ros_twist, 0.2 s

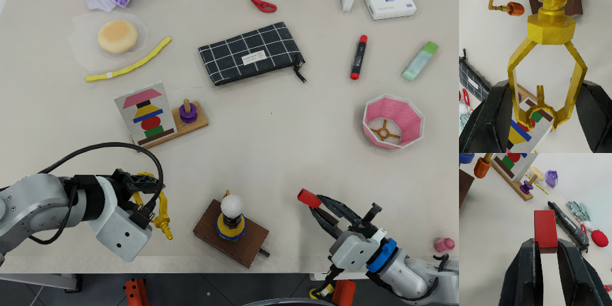R 237 -139 100, 81 58 -13, 50 -55 66, 18. L 272 123 148, 23 -58 -79, -43 66 -61, 46. Camera 76 32 671, 43 -7 -90, -15 -99 0

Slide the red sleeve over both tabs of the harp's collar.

right_twist: {linear: {x: -0.001, y: 0.047, z: 0.031}, angular: {x: -0.45, y: -0.71, z: 0.54}}
right_gripper: {position: 0.000}
left_twist: {linear: {x: -0.014, y: -0.112, z: 0.098}, angular: {x: -0.68, y: 0.64, z: 0.42}}
left_gripper: {position: 0.000}
